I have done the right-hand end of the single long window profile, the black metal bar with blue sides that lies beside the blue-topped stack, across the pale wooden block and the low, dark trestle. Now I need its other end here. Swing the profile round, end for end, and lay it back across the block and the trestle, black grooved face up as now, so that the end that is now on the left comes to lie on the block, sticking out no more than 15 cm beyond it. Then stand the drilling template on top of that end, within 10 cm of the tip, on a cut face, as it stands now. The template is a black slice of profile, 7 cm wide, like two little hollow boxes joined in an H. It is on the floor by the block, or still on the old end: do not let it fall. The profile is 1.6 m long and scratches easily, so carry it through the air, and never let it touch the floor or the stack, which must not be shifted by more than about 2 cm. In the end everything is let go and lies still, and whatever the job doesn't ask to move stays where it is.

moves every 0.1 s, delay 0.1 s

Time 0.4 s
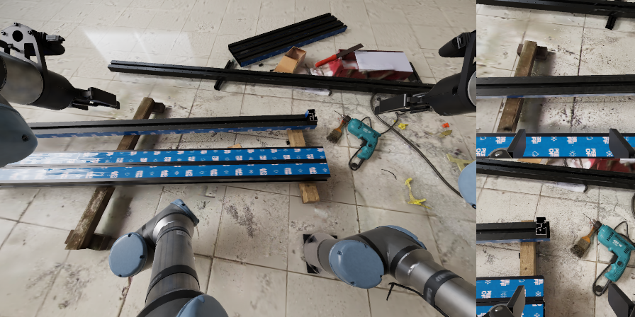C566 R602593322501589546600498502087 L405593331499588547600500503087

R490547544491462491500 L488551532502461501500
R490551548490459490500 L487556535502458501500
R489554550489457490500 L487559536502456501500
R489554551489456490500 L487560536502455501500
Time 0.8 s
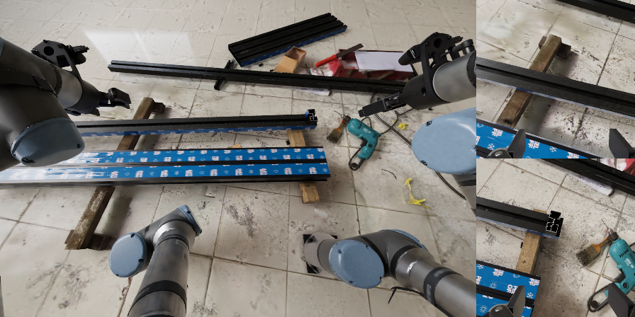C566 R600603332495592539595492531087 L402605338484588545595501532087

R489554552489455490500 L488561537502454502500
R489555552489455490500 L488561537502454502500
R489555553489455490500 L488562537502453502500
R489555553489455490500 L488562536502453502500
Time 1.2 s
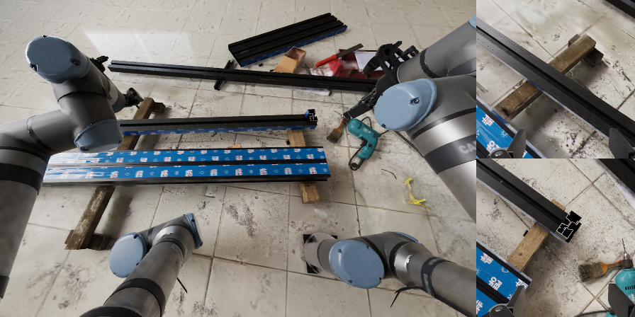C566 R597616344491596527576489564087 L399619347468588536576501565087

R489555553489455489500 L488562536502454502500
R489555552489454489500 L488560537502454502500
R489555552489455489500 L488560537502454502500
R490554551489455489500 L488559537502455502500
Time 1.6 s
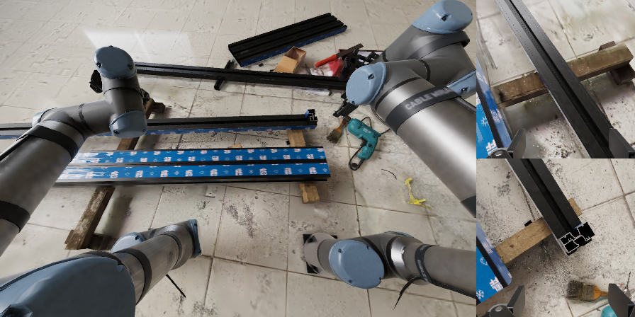C566 R595629357492599515546491588087 L396634356455587521545501589087

R491549547490460491500 L489554533502459502500
R491544542491464492500 L490548529501464502500
R493535533492472493500 L492537522501472502500
R495527525494478495500 L494528517501479501500
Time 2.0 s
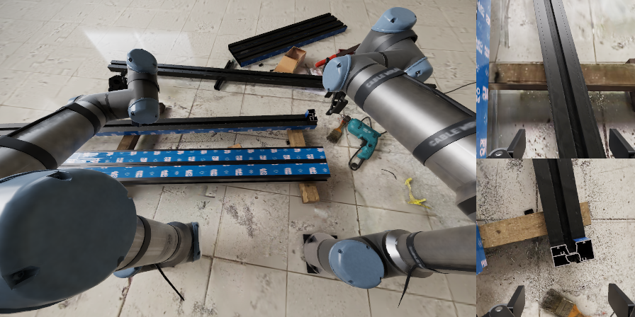C566 R593641368497600504513496599087 L393647364449586506512500599087

R497517516496486497500 L497518511501486501500
R498510510498492498500 L498511507500492500500
R499505505499496499500 L499506504500496500500
R499503503 L500502502
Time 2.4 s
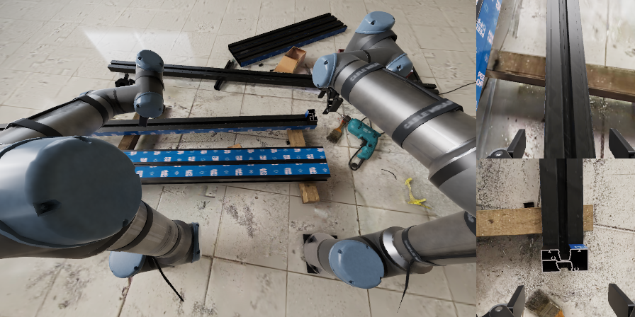C566 R592646373500600500498500600087 L392653367448586499498500600087

R499501502
R499501501
hold
hold
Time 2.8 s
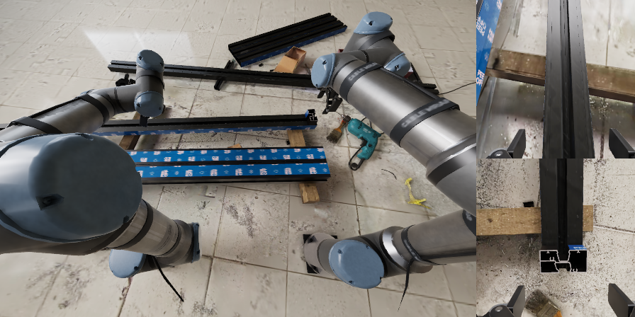C566 R591647373500600500497500600087 L392653367448586498497500600087

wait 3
R499503500 L500504500
R498507500 L501508501
R494518499 L502520502
R490529499 L503531502
R489541498 L503539502
R490548498 L502543501
R493548499 L501542500
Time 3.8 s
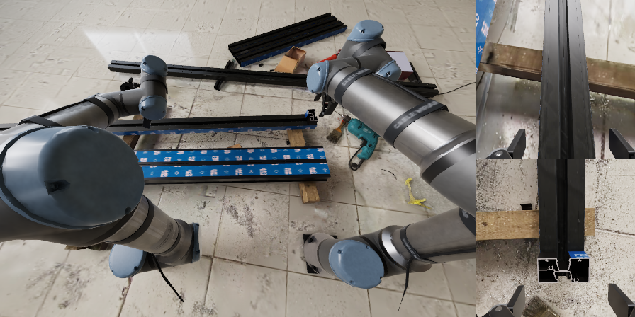C566 R589652373500600500497500600087 L393659368448586499497500600087

R496545499 L501540499
R498537499 L501534499
R499530499 L500528499
R500520499 L500520499
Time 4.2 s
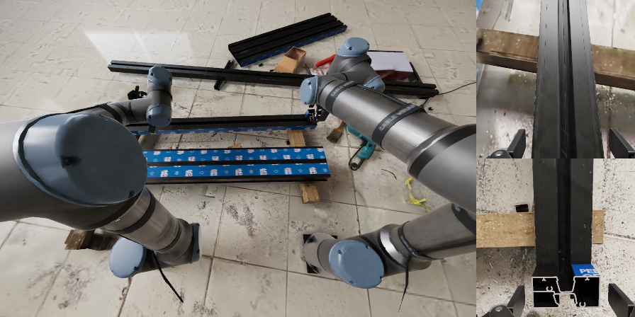C566 R588663373500600500497500600087 L393668368448586499497500600087

R500513499 L500513499
R500507499 L500507499
R500504499 L500504499
R500502499500499500460 L500502499
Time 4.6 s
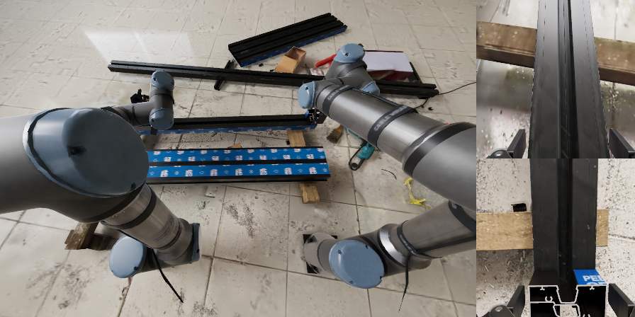C566 R588667373500600500497500600087 L393672368448586499497500600087

R500501499500499500460
R500500499500499500460
hold
R500499500500500500460
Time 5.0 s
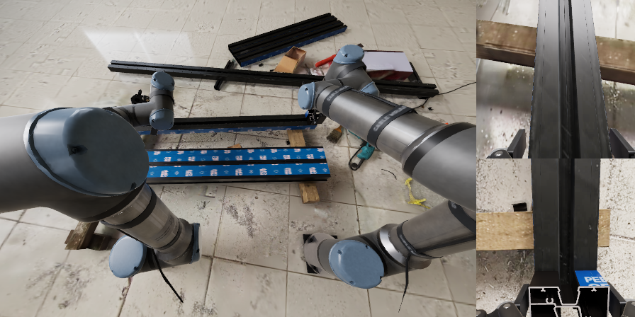C566 R588667373500600500497500600075 L393672368448586498497500600087

R500499500500500500460
R500499500500500500460
R500499500500500500460
R500494500
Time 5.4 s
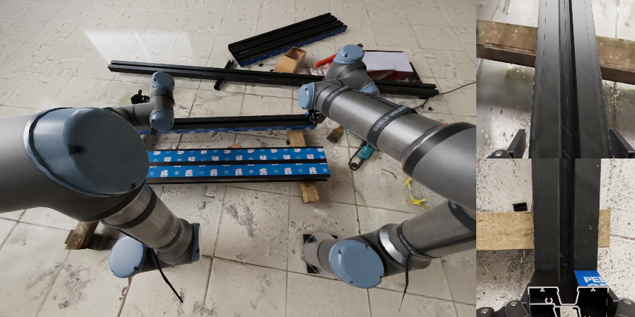C566 R588667373500600500496500600070 L393672368448586498497500600087

R500489500
R501475500 L500500500500500500460
R502461501 L500500500500500500460
R511443502500500502490 L500500500500500500460
R521430502500500503490
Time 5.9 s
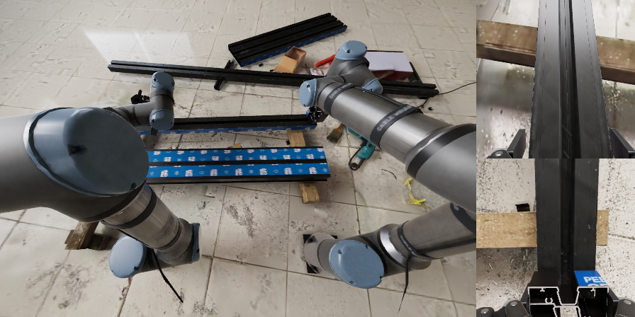C566 R588663373500600499496501600070 L393672368448586498497500600084

R541428502500501507490 L500500500500500500460
R558431502500501511490 L500500500500500500460
R573441502500501514490 L500499500500500500460
R582451502500501516490 L500497500500500500460
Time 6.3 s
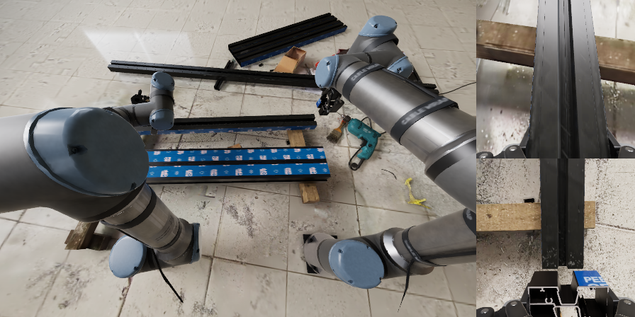C566 R596647373495600499497501600070 L393672368448586498497500600071

R579461502500500514490 L500494500
R574471502500500512490 L500491500
R558479502500500509490 L500488501
R545485502500500506490 L499485502
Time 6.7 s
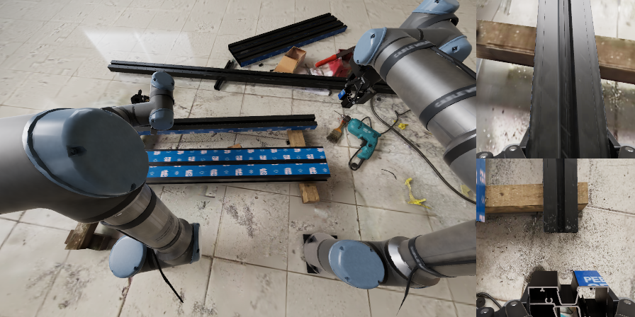C566 R615637374484599499497501600070 L393672367449586498497501600071

R529490501501501504490 L499486502
R517494501 L499488502
R509497501 L500491502
R505498501 L500494502
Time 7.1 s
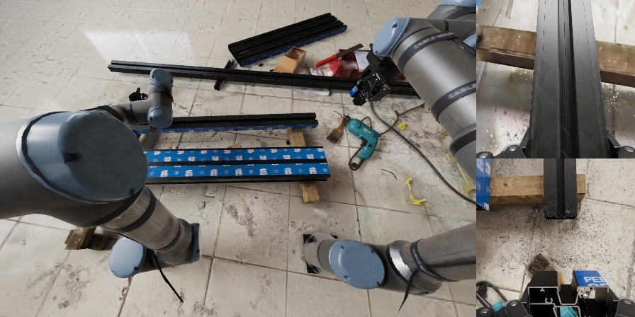C566 R623634374480598499497500600070 L393669367449586498497501600071

R503499501 L500495502
L500496502
L500497502
L500497502
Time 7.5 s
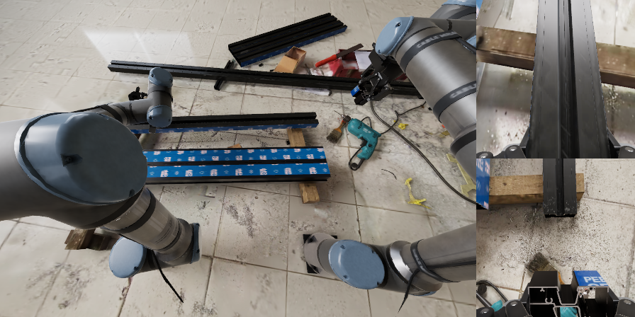C566 R624634374479598500498500600070 L393668367449586498497501600071

L500498501
hold
hold
hold
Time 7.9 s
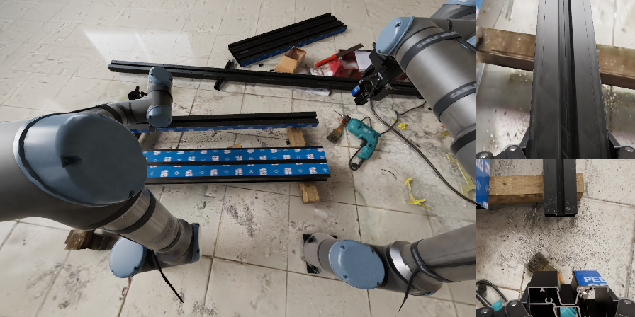C566 R624634374479598500498500600070 L393668368448586498497500600071

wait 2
L500496500
L500491500
L500478500
L500467500
L500454502
L500444504500502501490
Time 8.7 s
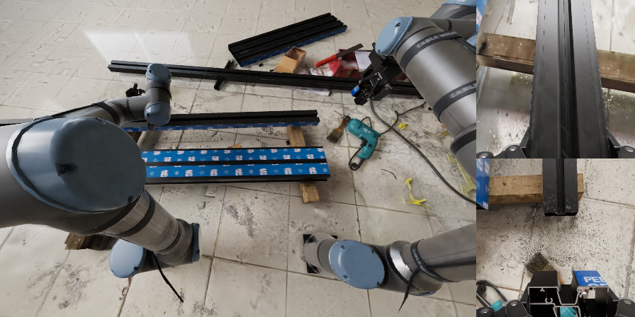C566 R624634374479598500498500600070 L393663368448586499497500600071

L501435510500503501490
L502428516500505502490
L503427526500508503490
L504427533500510504490
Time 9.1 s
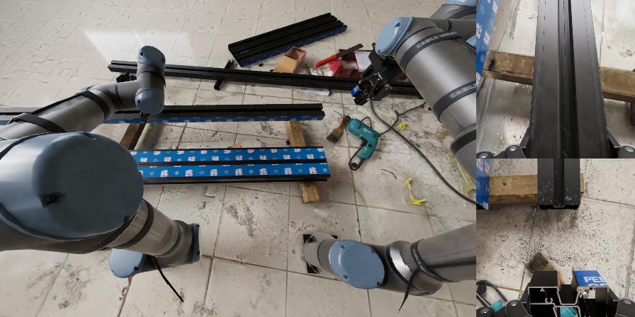C566 R624634374479598500498500600070 L393649370448585500499500600071

L506429544500513506490
L507431552500515507490
L509429563500519508490
L510428571501521509490
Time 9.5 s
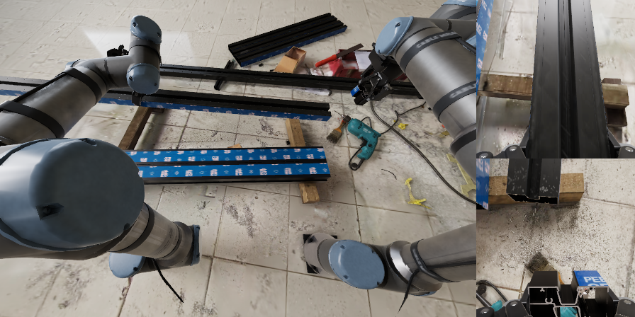C566 R624634374479598500498500600070 L394631380444583506509499600071

L511425578501523510490
L511423582502525511490
L512422585503526511490
L512422587503527511490
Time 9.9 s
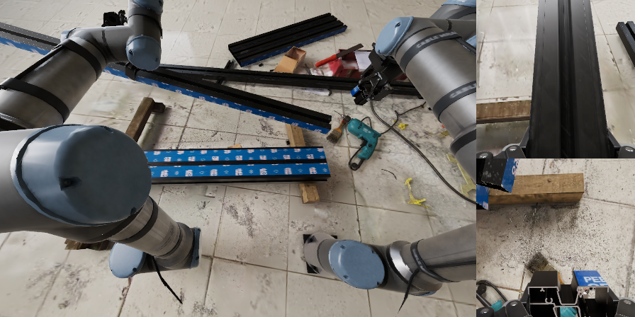C566 R624634374479598500498500600070 L397613398440578518528499596071

L512422589504528510490
L513422590505529510490
L513423591505530510490
L514424592506532510490
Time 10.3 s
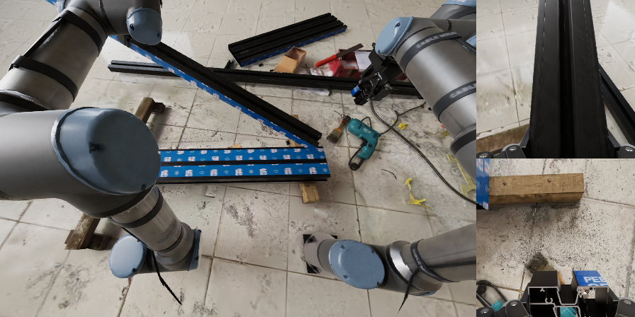C566 R624634374479598500498500600070 L400594419440572534549499587071

L514426591507534509490
L514429589507535509490
L513434584507536507490
L512439579507537507490
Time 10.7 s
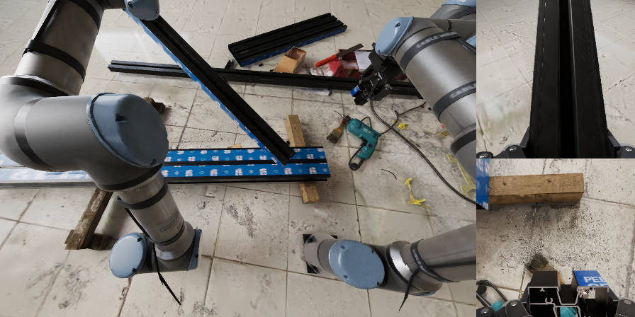C566 R624634374479598500498500600070 L404576441447565554571500571071

L511446571507537505490
L511452564507538504490
L510460554506538503490
L509466546506538502490
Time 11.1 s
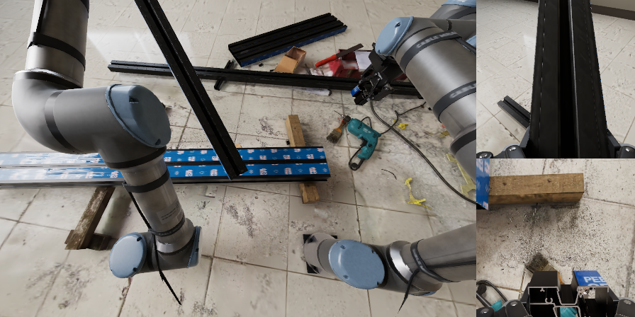C566 R624634374479598500498500600070 L407563459464560571589500546071

L507475534504538502490
L506482525503538501490
L505491513501538501490
L504498504500538500490
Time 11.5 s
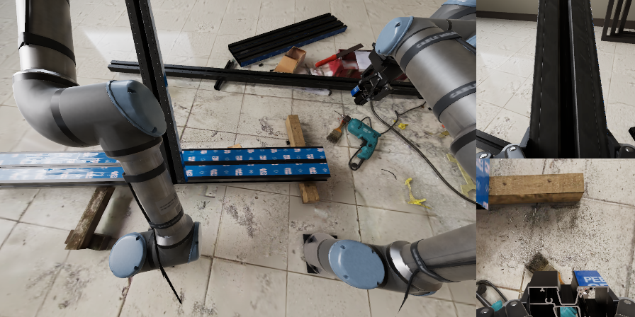C566 R624634374479598500498500600070 L409556468487557581599500516071

L503506492499538500490
L501513483497538500490
L500521470496538501490
L499526461495538501490
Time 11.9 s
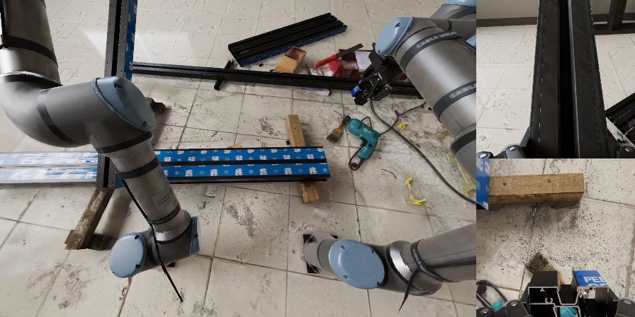C566 R624634374479598500498500600070 L410557467513558580599500484071

L497534450494538502490
L496541442493538502490
L495548432493538503490
L494554425492537504490
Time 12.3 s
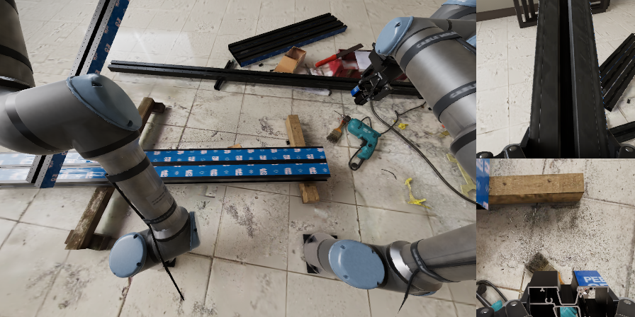C566 R624634374479598500498500600070 L409565457535563569589500454071

L493561418492536505490
L492566413492536506490
L492571410492534507490
L491573408493533507490
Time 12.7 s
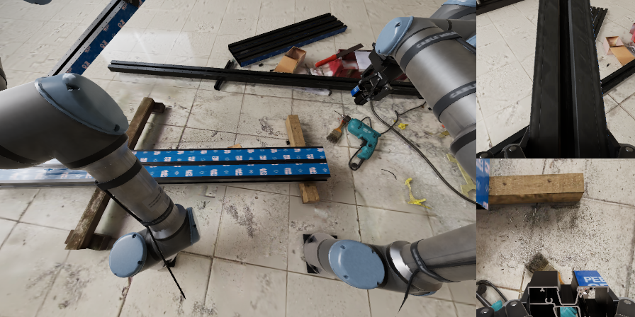C566 R624634374479598500498500600070 L407580438550569551571500430071

L491575408493532508490
L491577407494530508490
L491579408494529509490
L491581409495528509490
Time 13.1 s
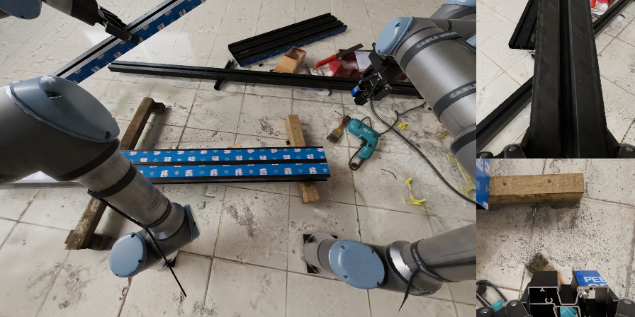C566 R624634374479598500498500600070 L404598416556576533550500413071

L490584410495527509490
L490587411496526509490
L490588416497524509490
L491589422497523509490
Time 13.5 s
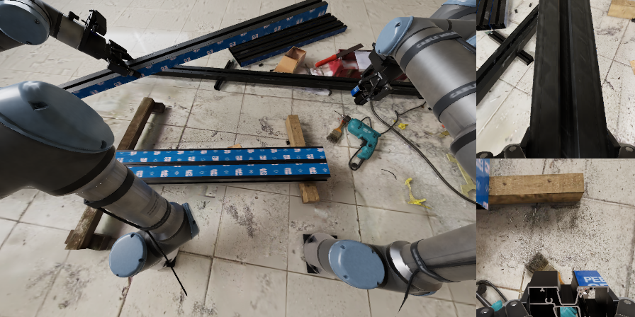C566 R624634374479598500498500600070 L401618395555582517529500404071

L492587431498520508490
L493586439499517507490
L494582449499514505490
L496579457499512504490
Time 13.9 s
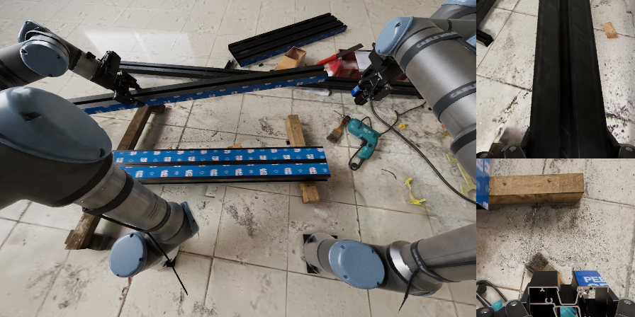C566 R624634374479598500498500600070 L399638378551586506512500401071

L497572468499509503490
L498566476500506502490
L499557485500504501490
L500550490
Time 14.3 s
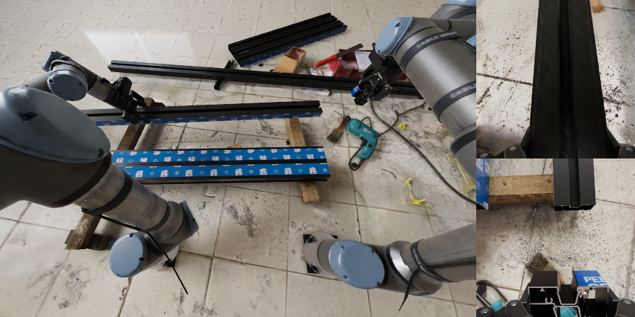C566 R624634374479598500498500600070 L398656370548587502504500400071

L501541494
L501535497
L501529498
L501524499
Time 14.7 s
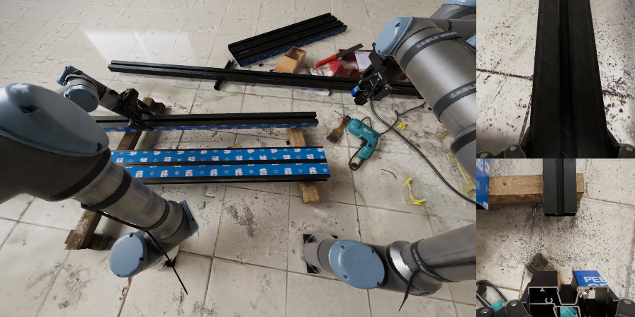C566 R624634374479598500498500600070 L398666368548588501502500400071

L501519499
L501515499
L501510499
L501507499
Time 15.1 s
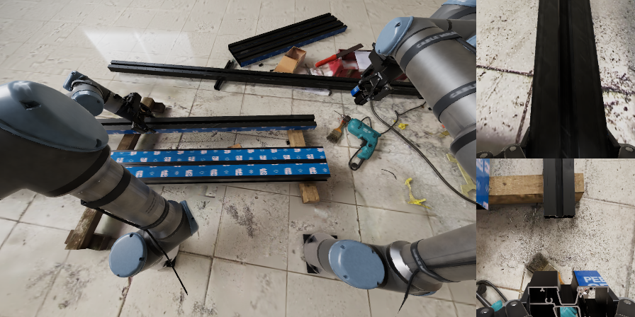C566 R624634374479598500498500600070 L398670368548588501502500400071

L501505499
L501503499
L501503499
L501502499
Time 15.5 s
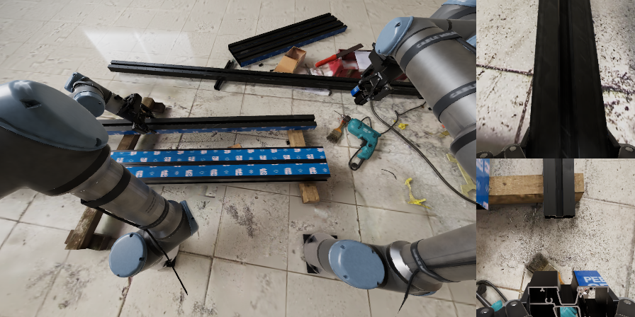C566 R624634374479598500498500600070 L398671368548588501502500400071

hold
hold
hold
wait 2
R494502499 L500500500500500500516
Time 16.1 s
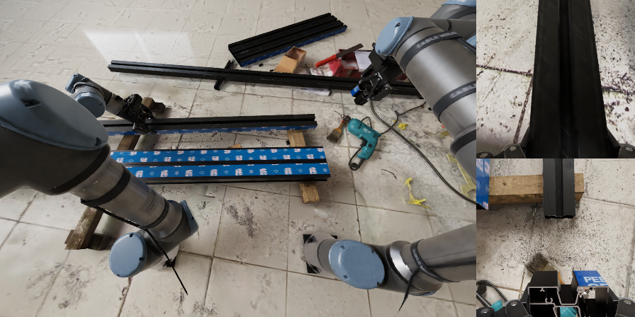C566 R624634374479598500498500600070 L398672368549587501502500400071

R488504499500499499490 L500500500500500500516
R472509498500500497490 L500501500500500500516
R457515497500500494490 L499501500500500500516
R438521496500500490490 L499501500500500500516
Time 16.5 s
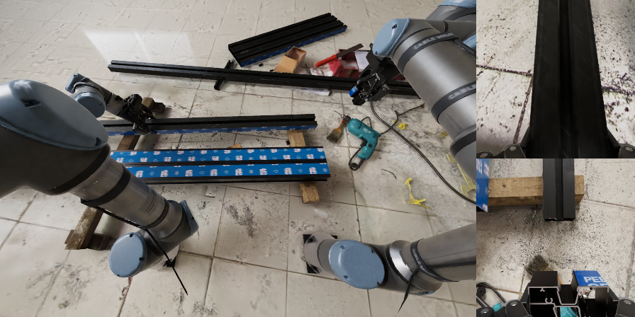C566 R621635374480598500497500600070 L398672368549587501503500400076

R423526495500500487490 L499502500500500501506
R413532495500500485490 L499497500
R408536494500500484490 L500491500
R415548494500500487490 L500475500
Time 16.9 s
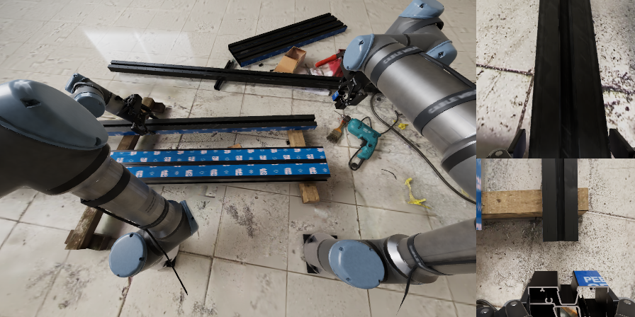C566 R604640373489599500497500600070 L398672368548588501503500400086

R424559494500500490490 L499459500
R444562495500500493490 L495439500
R461562496500500496490 L491424500
R476553497 L488421499
